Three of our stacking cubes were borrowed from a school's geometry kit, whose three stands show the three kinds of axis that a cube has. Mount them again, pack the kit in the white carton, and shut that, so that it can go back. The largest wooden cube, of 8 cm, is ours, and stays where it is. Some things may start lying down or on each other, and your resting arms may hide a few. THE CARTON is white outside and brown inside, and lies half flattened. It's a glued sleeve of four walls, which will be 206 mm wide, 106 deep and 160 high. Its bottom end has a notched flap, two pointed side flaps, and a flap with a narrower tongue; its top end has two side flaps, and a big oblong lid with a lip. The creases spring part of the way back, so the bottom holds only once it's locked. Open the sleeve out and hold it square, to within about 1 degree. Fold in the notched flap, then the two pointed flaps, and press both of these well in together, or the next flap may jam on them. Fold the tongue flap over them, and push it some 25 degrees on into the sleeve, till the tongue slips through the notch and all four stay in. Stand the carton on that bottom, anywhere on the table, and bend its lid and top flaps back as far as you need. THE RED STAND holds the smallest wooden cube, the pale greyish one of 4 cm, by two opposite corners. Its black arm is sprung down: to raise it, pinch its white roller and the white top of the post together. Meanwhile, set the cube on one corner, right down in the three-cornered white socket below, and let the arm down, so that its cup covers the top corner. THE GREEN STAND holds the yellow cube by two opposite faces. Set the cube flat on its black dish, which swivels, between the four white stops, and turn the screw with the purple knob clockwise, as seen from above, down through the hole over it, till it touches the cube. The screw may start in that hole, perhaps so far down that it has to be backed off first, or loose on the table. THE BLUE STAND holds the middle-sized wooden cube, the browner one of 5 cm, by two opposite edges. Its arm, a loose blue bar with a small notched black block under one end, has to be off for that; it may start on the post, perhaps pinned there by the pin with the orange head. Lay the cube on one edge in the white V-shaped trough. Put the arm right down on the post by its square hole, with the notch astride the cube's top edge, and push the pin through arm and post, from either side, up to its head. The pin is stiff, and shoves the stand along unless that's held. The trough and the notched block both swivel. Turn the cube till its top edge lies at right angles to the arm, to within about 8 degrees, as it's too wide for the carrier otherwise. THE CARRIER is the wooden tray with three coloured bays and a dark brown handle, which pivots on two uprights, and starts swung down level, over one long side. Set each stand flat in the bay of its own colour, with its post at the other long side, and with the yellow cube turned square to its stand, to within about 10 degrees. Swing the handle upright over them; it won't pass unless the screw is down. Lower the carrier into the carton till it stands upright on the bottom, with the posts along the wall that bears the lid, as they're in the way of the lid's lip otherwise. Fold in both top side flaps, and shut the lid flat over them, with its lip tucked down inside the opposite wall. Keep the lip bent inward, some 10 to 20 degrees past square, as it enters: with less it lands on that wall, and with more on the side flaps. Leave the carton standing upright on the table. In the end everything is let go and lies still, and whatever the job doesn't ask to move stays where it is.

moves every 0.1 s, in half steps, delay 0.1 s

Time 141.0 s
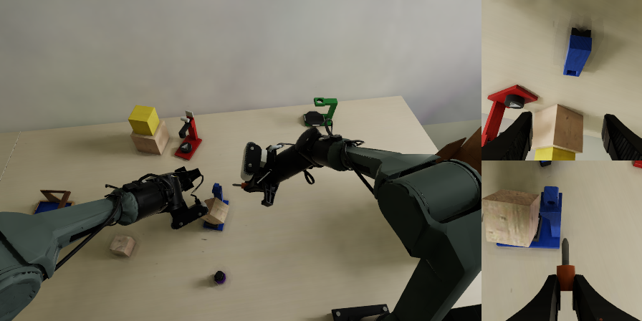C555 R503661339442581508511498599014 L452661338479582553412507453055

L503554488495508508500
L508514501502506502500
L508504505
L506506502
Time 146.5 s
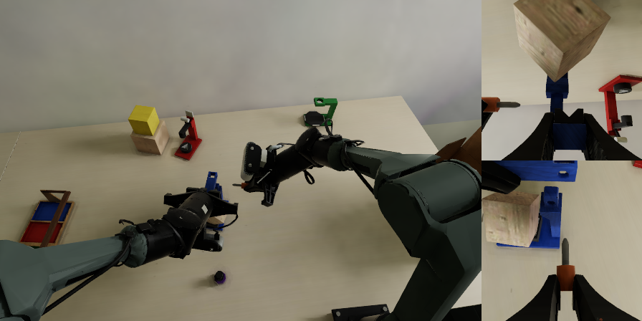C555 R503661339442581508511498599014 L480653332512570570401502516021

L506504497
L504504496
L502502498
hold
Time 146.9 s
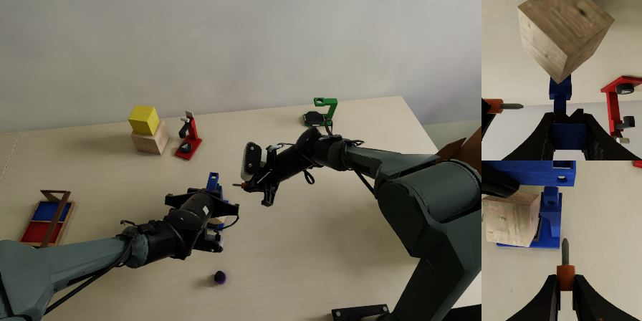C555 R503661339442581508511498599014 L481653331513570570401502516021

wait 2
L502506494
L505512490498502500490
L505516486
L505516486496502500490
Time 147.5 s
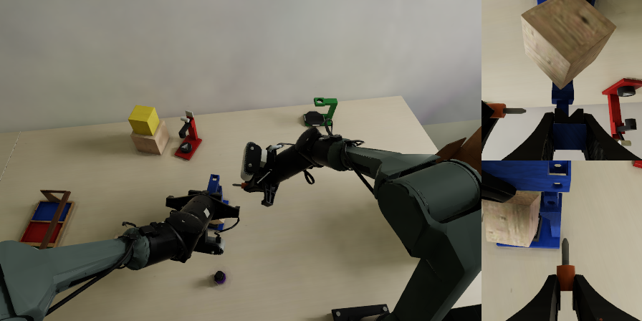C555 R503661339442581508511498599014 L481655330513571570401502517021

L505510490
L502504496
hold
hold
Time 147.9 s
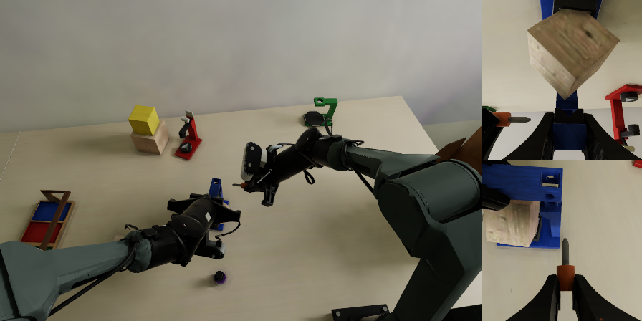C555 R503661339442581508511498599014 L482656329514571569402502518021

R494500496500502500490 L500508500
R487500491500504500490 L500516500
R483500489500506498490 L500520500
R481502486500506498490 L500520500
R483502487 L500518500
